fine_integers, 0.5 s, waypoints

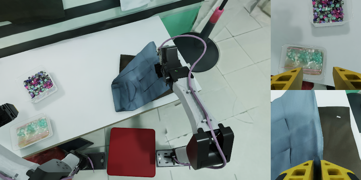R 426 -181 173, 62 -3 -78, 14 -98 15, 9. L 193 458 270, 43 24 -87, 50 -87 0, 38. Camera 55 -36 832, 36 0 -93, -4 -100 -1
42650,-18124,17293,28662,2752,9956,896,19296,45763,26958,-28192,-7523,-7467,3824

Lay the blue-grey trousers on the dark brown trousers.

43536,-26981,12932,27632,1793,11913,0,19293,45743,26941,-28200,-7524,-7450,3924
